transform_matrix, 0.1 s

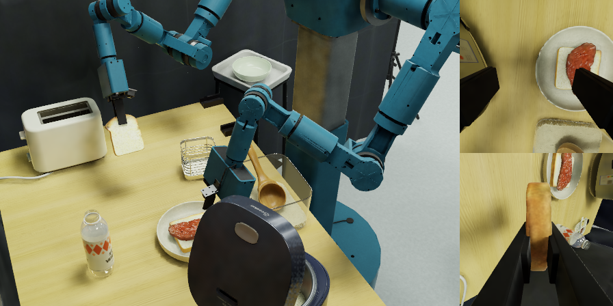R 550 -226 234, 20 56 -81, 17 79 59, 11. L 536 171 165, 30 -6 -95, -19 -98 1, 72. Base. Head -3 53. Camera 1153 979 1170, -49 -60 -62, -77 63 0
right matrix: -0.965 0.172 0.198 0.550 0.255 0.791 0.555 -0.226 -0.061 0.586 -0.808 0.234; gripper: 0.011
left matrix: 0.934 -0.194 0.300 0.536 -0.183 -0.981 -0.065 0.171 0.307 0.006 -0.952 0.165; gripper: 0.072
base: 0.000 0.000 0.000
head: -0.046 0.919

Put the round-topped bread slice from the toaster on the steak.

right matrix: -0.964 0.144 0.222 0.544 0.257 0.713 0.652 -0.176 -0.064 0.686 -0.725 0.211; gripper: 0.010
head: -0.043 0.917
